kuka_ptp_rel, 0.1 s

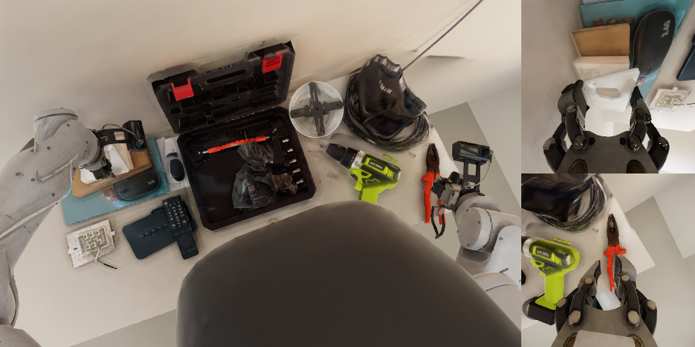R joints -118 -92 133 -133 -63 -2 65, 225 -467 97, 54 -24 -80, -48 -87 -6, 24. L joints -4 -58 27 -60 44 -48 -29, 540 279 88, 14 -1 -99, -99 6 -14, 78. Camera 170 12 1007, 23 -8 -97, -33 -94 0

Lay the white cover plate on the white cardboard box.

R: GRIP(25.6)
L: PTP_REL {A1 0.02, A2 0.18, A3 -0.04, A4 0.04, A5 0.20, A6 -0.05, A7 0.63}
L: GRIP(89.6)
